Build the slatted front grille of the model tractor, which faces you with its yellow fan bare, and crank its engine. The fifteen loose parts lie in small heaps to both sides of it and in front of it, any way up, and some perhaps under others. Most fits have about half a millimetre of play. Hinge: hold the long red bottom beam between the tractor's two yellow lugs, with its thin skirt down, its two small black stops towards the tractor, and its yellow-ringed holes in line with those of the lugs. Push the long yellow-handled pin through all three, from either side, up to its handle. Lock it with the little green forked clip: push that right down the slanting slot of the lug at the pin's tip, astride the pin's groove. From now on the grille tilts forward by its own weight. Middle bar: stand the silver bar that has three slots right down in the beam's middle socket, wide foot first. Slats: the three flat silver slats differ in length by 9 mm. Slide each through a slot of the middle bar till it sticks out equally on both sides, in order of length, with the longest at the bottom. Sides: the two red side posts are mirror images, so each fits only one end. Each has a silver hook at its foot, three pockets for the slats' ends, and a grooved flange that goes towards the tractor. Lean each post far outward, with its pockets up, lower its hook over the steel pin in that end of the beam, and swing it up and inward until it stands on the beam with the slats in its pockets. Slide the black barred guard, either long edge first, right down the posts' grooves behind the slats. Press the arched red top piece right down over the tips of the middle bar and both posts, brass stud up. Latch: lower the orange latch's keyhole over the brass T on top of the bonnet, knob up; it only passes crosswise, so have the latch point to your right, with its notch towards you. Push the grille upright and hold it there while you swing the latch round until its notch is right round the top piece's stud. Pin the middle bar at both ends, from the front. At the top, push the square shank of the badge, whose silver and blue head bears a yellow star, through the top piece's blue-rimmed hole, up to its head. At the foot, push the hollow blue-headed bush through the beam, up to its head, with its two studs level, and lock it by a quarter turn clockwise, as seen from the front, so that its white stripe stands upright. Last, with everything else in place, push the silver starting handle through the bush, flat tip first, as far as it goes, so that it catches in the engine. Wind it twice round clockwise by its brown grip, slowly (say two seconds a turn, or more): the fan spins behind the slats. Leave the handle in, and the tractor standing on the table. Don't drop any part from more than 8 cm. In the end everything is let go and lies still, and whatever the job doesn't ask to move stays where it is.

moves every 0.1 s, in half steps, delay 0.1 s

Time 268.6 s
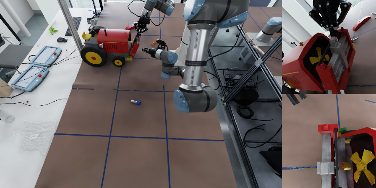C556 R487696537459588478409460509004 L500700493436534569568567530016

R498508500
R496508500
R496508500
R496508500
